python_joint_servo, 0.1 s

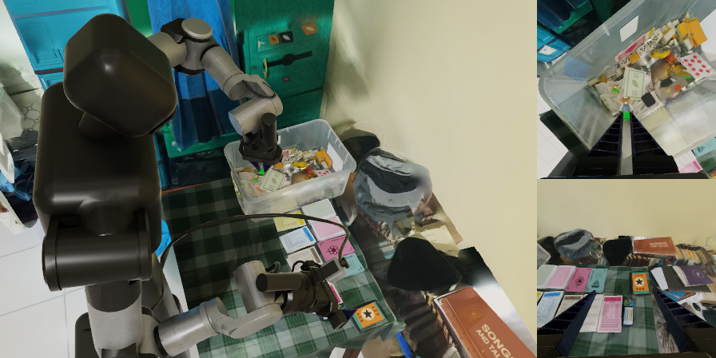R joints 1 -9 1 -120 -14 55 -94, 448 -218 118, 82 13 -56, 15 -99 -1, 103. L joints -70 58 -70 -111 68 89 -43, 355 203 132, 11 21 -97, 88 -47 0, 14. Camera 147 -614 1123, 17 61 -78, 96 -27 0
right.servo_j([0.019, -0.161, 0.022, -2.090, -0.245, 0.962, -1.643])
right.gripper.move(0.103)
left.servo_j([-1.222, 1.015, -1.220, -1.933, 1.181, 1.546, -0.757])
left.gripper.move(0.014)

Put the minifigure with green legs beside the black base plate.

left.servo_j([-1.291, 0.991, -1.201, -2.054, 1.225, 1.622, -0.766])
left.gripper.move(0.007)
